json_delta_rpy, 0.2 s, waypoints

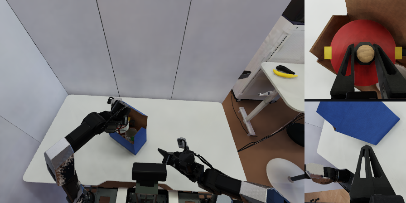R 193 -48 182, 59 70 -40, 26 -64 -72, 0. L 343 169 221, 68 5 -73, 1 -100 -7, 28. Camera -45 -3 853, 62 1 -78, 5 -100 3

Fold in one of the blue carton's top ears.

{"right": {"position": {"x": 18.0, "y": 17.1, "z": 2.9}, "rotation": {"roll": 5.2, "pitch": 8.2, "yaw": -2.1}}, "left": {"position": {"x": -2.2, "y": 6.1, "z": -33.6}, "rotation": {"roll": 0.8, "pitch": 0.5, "yaw": -0.2}, "grip": 0.18}}
